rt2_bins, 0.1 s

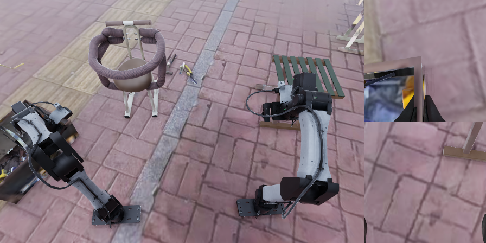R 277 -354 319, 48 -1 -87, -1 -100 1, 98. L 366 562 165, 51 -11 -85, -55 -80 -22, 7. Camera -200 42 978, 57 -3 -82, -5 -100 0

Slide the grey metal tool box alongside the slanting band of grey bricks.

0 128 128 128 128 128 128 0 128 128 127 126 129 125 255
